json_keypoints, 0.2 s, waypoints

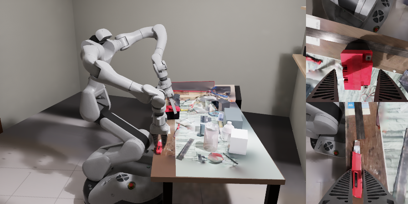R 521 -319 25, -6 25 -97, 97 24 0, 29. L 460 155 70, 27 16 -95, -52 86 0, 119. Camera 972 -1666 815, -32 88 -34, 94 34 0
{"right": {"points": [527.8, -349.0, 141.1, 497.3, -324.6, 25.1, 544.6, -312.9, 25.3]}, "left": {"points": [428.3, 136.5, 184.3, 424.5, 215.0, 70.0, 496.4, 95.8, 70.5]}}

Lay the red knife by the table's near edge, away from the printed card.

{"right": {"points": [527.3, -349.0, 138.1, 488.4, -326.3, 22.4, 550.7, -310.9, 22.2]}, "left": {"points": [428.5, 136.6, 183.3, 435.3, 197.7, 69.1, 486.1, 113.3, 69.5]}}
